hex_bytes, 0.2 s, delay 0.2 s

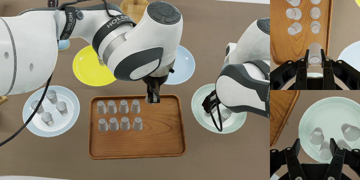R 265 766 376, -10 99 -4, 81 11 57, 62. L 66 739 395, 0 100 0, -4 0 100, 27. Camera 850, 2 87 49, 100 -2 0

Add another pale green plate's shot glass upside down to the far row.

8018028048008008004B67FF8017FB800800800FF6
